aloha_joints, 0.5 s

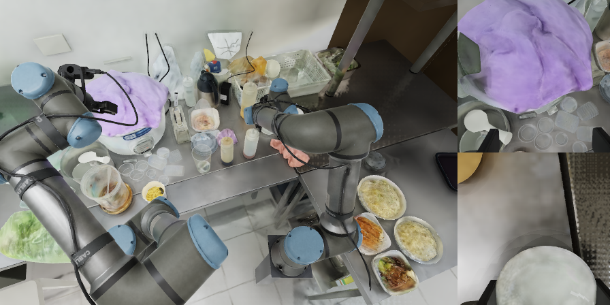R joints -75 -121 -99 -52 91 5, 627 -271 11, -1 0 -100, 17 -99 0, 86. L joints -45 -53 -109 -85 72 41, 371 373 433, 49 2 -87, 2 -100 -2, 88. Camera -176 -35 1070, 53 -2 -85, 0 -100 2
[-0.784, -0.933, -1.903, -1.490, 1.261, 0.710, 1.00, -1.305, -2.111, -1.728, -0.901, 1.590, 0.088, 0.99]

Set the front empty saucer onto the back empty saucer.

[-0.784, -0.933, -1.903, -1.490, 1.261, 0.710, 1.00, -1.462, -2.126, -1.561, -1.051, 1.586, -0.069, 0.75]
